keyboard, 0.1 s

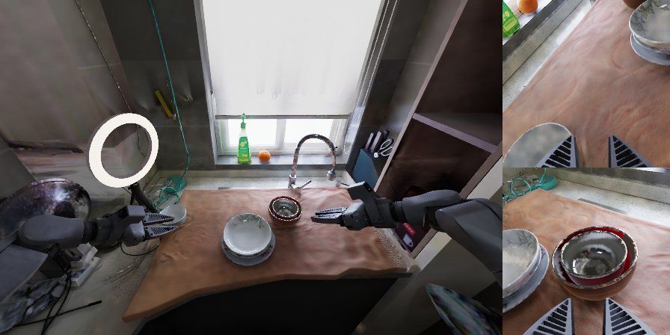R 242 526 471, -62 62 49, 70 16 69, 28. L -301 554 463, 52 60 60, 49 36 -79, 30. Base. Camera 650, 0 55 84, 100 0 0

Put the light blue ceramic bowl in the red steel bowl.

R> a1 r1 L> a7 f3 w3 k1 q2 l1
